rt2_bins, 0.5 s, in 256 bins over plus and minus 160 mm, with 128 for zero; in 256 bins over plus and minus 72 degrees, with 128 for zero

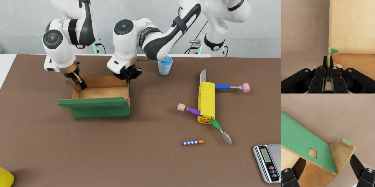R 394 -344 67, -21 -1 -98, -69 -71 16, 86. L 385 -99 77, -11 0 -99, 9 -100 -1, 6. Camera 1064 -33 896, -59 -1 -81, -1 100 0

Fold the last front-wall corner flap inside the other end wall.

0 134 129 129 133 126 151 20 128 128 128 128 128 128 254
